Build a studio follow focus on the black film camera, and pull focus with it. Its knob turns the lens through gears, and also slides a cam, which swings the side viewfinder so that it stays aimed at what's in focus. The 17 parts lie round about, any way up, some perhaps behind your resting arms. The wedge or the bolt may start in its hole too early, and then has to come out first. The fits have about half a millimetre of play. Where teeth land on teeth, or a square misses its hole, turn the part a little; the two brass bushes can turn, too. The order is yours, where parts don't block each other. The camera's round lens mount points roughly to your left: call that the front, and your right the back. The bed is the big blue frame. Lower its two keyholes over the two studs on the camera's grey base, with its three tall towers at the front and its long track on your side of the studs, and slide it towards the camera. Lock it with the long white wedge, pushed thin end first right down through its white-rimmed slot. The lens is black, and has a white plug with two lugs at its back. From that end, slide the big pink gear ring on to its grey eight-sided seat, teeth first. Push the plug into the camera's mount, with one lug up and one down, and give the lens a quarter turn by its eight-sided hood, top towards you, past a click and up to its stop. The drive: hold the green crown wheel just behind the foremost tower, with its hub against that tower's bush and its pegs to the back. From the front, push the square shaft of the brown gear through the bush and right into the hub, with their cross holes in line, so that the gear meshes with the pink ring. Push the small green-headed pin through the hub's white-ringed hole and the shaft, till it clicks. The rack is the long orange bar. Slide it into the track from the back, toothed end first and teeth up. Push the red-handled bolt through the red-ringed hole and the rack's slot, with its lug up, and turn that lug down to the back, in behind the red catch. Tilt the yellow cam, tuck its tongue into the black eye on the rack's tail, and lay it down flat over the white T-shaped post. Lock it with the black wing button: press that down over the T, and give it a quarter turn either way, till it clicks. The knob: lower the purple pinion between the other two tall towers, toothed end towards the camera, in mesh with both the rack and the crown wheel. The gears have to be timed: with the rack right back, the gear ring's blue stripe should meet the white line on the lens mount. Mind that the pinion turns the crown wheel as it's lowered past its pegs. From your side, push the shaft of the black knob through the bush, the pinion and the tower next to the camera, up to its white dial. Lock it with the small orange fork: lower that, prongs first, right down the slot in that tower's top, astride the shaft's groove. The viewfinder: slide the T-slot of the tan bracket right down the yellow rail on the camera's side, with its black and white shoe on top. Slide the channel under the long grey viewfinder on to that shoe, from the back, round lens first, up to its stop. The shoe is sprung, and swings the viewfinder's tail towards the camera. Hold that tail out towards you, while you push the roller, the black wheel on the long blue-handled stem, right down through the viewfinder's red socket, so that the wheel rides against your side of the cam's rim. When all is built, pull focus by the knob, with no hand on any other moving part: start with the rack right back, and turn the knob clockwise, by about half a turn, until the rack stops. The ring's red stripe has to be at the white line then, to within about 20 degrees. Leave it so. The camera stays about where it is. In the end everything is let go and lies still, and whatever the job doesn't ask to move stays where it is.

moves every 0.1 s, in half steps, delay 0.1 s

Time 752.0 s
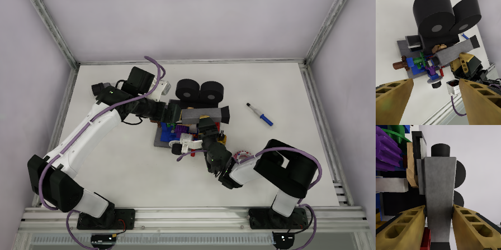C561 R513702370486501599499400500040 L483692363549581533585463464080

R473510499
R472510497
R477510498
R479510497498496497490
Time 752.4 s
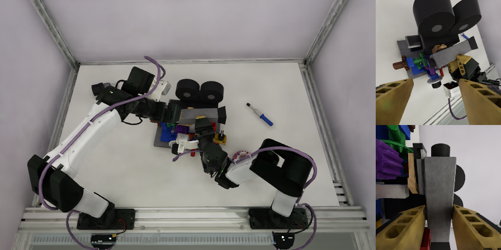C561 R510702370486500599499400500040 L483692363549581533585463464080

R479508497498494497490
R476508496498492497490
R473508496498490497490
R470508494499490498490
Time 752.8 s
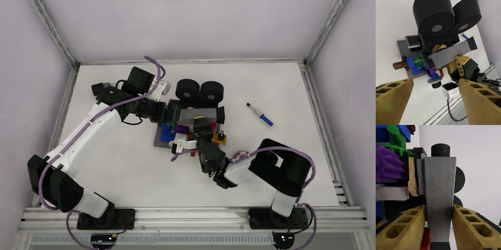C561 R509702370487501599498400500040 L483692363549581533585463464080

R470508494499488498490
R468508495499488498490
R470508494499488498490
R470508494499488498490
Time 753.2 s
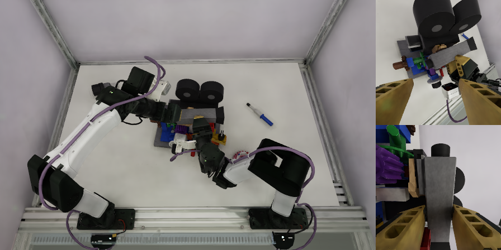C561 R508702370487500599498400500040 L483692363549581533585463464080

R472508494499488498490
R474508493499488498490
R474508493499488498490
R474508493499488498490
R477508494499488498490
R477508494499488498490
R477506494499488498490
R477506494499488498490
R477508494499488498490
R477508494499488498490
R477506494499488498490
R477506494499488498490
R477506494499488498490
R478506495499488498490
R477506494499488498490
R480502494500490500490
R481498496501490502490
R478498495501490502490
R478496495504490502490
R475496495504490502490
R472496494502488503490
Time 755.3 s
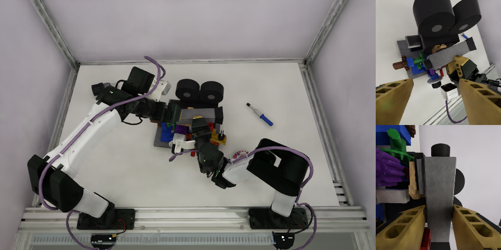C561 R508702370487500599499400500040 L483692363549581533585463464080

R472494494501488502490
R471494492501486502490
R471494492501486502490
R471494492502486503490
R471494492502486503490
R471494492502486503490
R471494492502486503490
R471494492502486503490
R471494492501486502490
R471494492501486502490
R471494492502486503490
R471494492502486503490
R471494492502486503490
R471494492502486503490
R471494492501486502490
R471494492501486502490
R471494492502486503490
R471494492502486503490
R471494492502486503490
R471494492502486503490
R471494492501486502490
R486496497501492502490
R498496501501500502490
R497496499501498502514
R497496499501498502514
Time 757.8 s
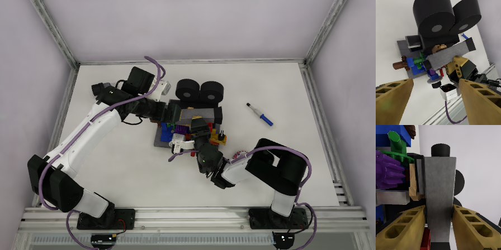C561 R507702370487500599499400500040 L483692363549581533585463464080

R497496499501498502513
R501484502503500508500
R501484502504502509500
R503484501504502509500
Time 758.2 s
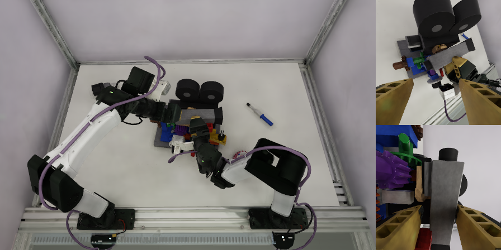C561 R506704370485502599494400501052 L483692363549581533585463464080

R510484493504506509500
R519482485505510511500
R525490458503510505500
R530498433502510499500
R538486434500510488500
R544472450499510479500
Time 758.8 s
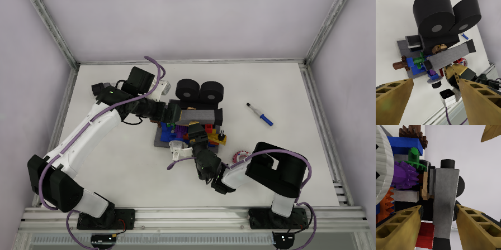C561 R504707363482504598490401502053 L483692363549581533585463464080

R560418485505520485500
R568392501508524487500
R581378504509528485500
R587366505508528483500
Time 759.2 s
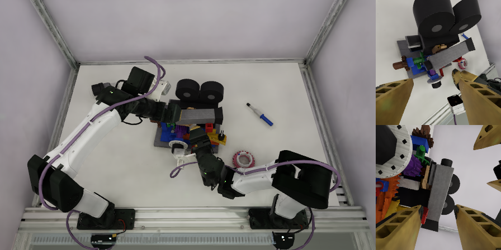C561 R508700358483508598476403503053 L483692363549581533585463464080

R604354502510530486500
R617354496510530486500
R634368489509532485500
R641380485506532484500
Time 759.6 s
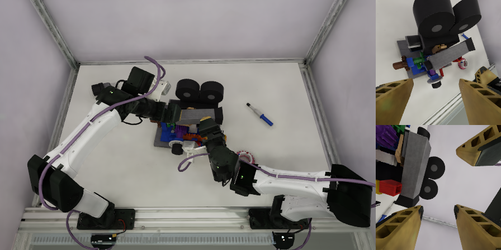C561 R518680356488505599468405501053 L483692363549581533585463464080

R649392477506532484500
R655400471507532486500
R642412470506522494500
R625420472505510504500
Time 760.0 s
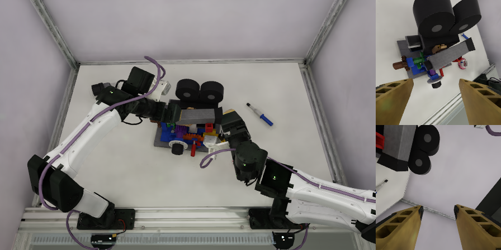C561 R536665351495504600459409502053 L483692363549581533585463464080

R590444510495506508500
R558468541487504509500
R531482544488504510500
R513498539487500513500
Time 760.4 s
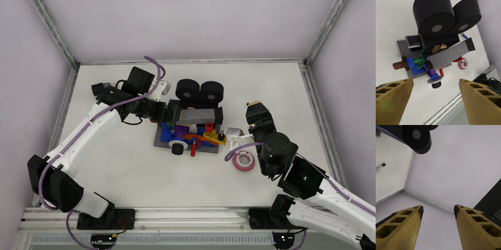C561 R550658353501508600457410508053 L483692363549581533585463464080

R515494531490502518500
R527476530496508524500
R529464526502510525500
R524462522505508526500
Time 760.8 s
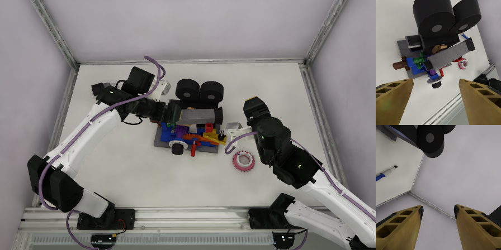C561 R551664359500522598454413519053 L483692363549581533585463464080

R524462518507510522500
R524456515510510522500
R524452515511512521500
R526452519511514521500
